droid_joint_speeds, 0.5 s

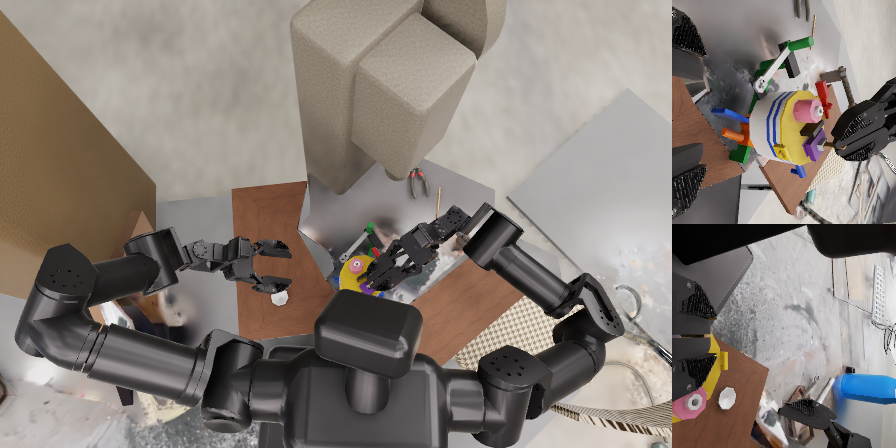R joints -45 -55 54 -119 -35 13 77, 251 -30 215, -53 70 -48, 80 60 0, 2. L joints 18 121 -25 -127 58 -28 -27, 279 180 182, 7 -81 -58, -100 -9 1, 55. Camera 20 58 1302, 32 1 -95, 6 -100 1

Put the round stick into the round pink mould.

[-0.01, 0.00, 0.00, 0.00, 0.00, 0.00, 0.02, 0.78, 0.00, 0.00, 0.00, 0.00, 0.00, 0.00, 0.00, 0.33]
